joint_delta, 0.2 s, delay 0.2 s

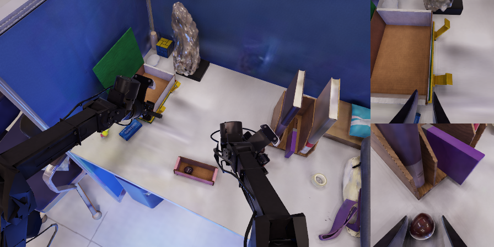R joints 18 140 108 -31 48 57, 554 -242 15, 51 -60 -62, -76 -65 1, 45. L joints -12 128 107 -23 -5 -2, 586 163 88, 68 -12 -72, -17 -99 0, 21. Camera 166 -77 747, 50 13 -86, 24 -97 0

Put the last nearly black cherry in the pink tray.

R501500500501498500499 L500500500500500500501
